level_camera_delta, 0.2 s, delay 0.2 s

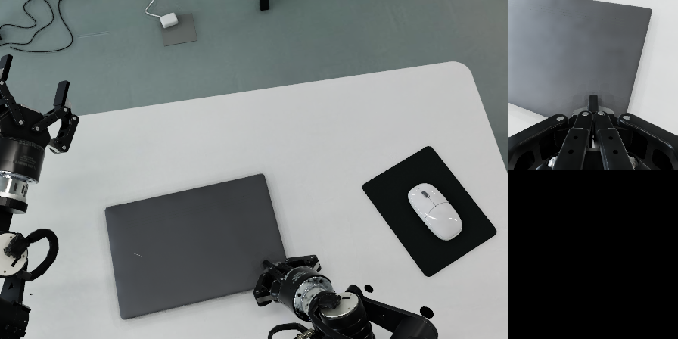R 25 1082 286, -41 76 50, 84 10 54, 0. L -308 765 492, 14 -15 98, -63 -78 -3, 88. Camera 1114, 0 92 40, 100 0 0

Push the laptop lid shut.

R503463494499500500551
